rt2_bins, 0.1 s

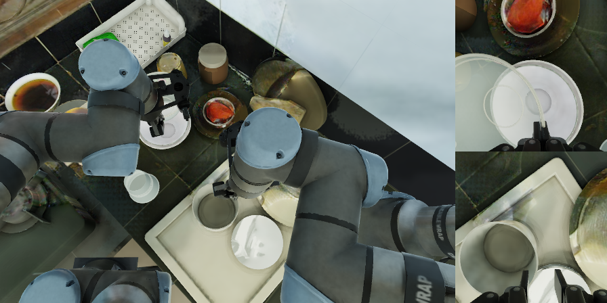R 214 -44 153, 0 5 -100, 18 -98 -5, 30. L 412 162 156, 26 1 -96, -93 -25 -26, 3. Camera 74 -5 759, 38 -1 -93, 0 -100 1

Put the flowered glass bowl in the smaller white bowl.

0 128 128 128 128 128 128 169 127 128 127 128 128 128 255
